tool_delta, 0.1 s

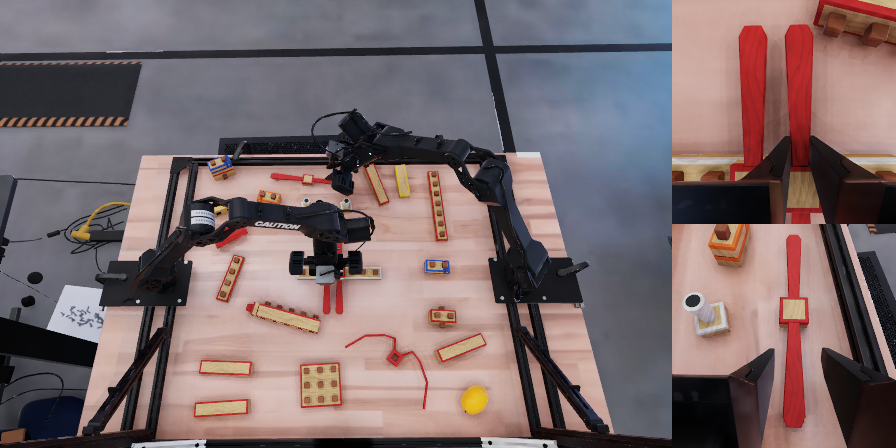R -17 963 606, -63 77 7, 11 0 99, 32. L -24 990 300, 1 94 -34, -100 1 0, 13. Camera 1024, 0 91 42, 100 0 0

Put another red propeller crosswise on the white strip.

R500500500500500500501 L500500500500500500513
